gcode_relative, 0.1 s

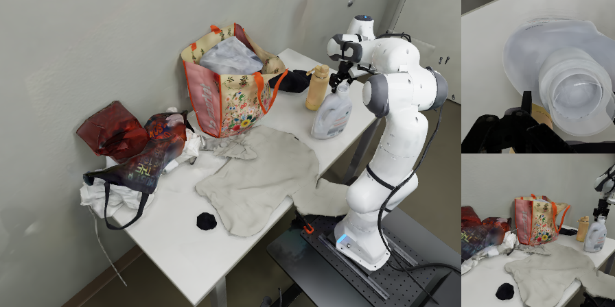R 451 -382 262, 1 -1 -100, 27 96 0, 72. Camera -152 770 1218, 50 -41 -76, -64 -77 0

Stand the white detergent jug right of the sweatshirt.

G91 G1 X-0.2 Y0.2 Z13.9 A0.0 B0.0 C0.0 S88.2
